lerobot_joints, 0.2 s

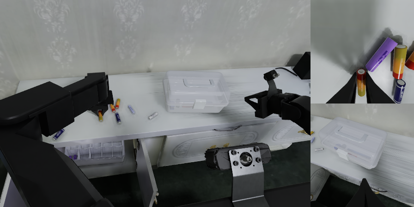R joints -86 81 93 -134 -87 -33 30, 506 -286 517, 77 27 -58, 34 -94 1, 0. L joints 79 -32 -95 76 96 47 -71, 646 213 340, 1 0 -100, 4 -100 0, 12. Torso joints 274. Base. Camera 81 193 1022, 64 -23 -73, -21 -97 12
{"right_j1.pos": -85.6, "right_j2.pos": 81.4, "right_j3.pos": 92.9, "right_j4.pos": -134.3, "right_j5.pos": -87.2, "right_j6.pos": -33.3, "right_j7.pos": 29.7, "right_grip.pos": 0, "left_j1.pos": 78.6, "left_j2.pos": -31.9, "left_j3.pos": -94.8, "left_j4.pos": 76.3, "left_j5.pos": 96.5, "left_j6.pos": 46.5, "left_j7.pos": -71.2, "left_grip.pos": 12, "t1.pos": 274.1, "forward.pos": 0.0, "left.pos": 0.0, "turn_left.pos": 0.0}

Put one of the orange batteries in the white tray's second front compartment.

{"right_j1.pos": -85.6, "right_j2.pos": 81.4, "right_j3.pos": 92.9, "right_j4.pos": -134.3, "right_j5.pos": -87.2, "right_j6.pos": -33.3, "right_j7.pos": 29.7, "right_grip.pos": 0, "left_j1.pos": 79.6, "left_j2.pos": -31.9, "left_j3.pos": -95.4, "left_j4.pos": 77.2, "left_j5.pos": 96.5, "left_j6.pos": 47.8, "left_j7.pos": -73.4, "left_grip.pos": 0, "t1.pos": 274.1, "forward.pos": 0.0, "left.pos": 0.0, "turn_left.pos": 0.0}
